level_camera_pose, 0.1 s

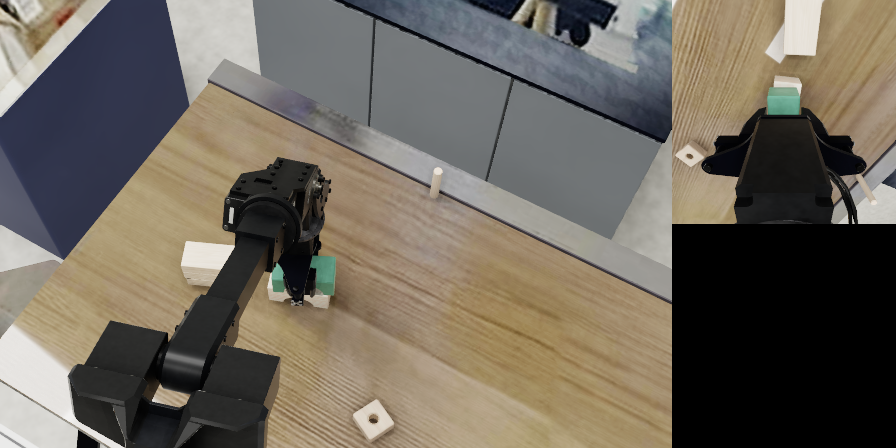R -31 786 402, 0 100 2, 6 -2 100, 34. Camera 841, 0 87 50, 100 0 0
R492697350500600502506498600034

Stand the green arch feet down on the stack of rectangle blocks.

R492696351500600502505498600026
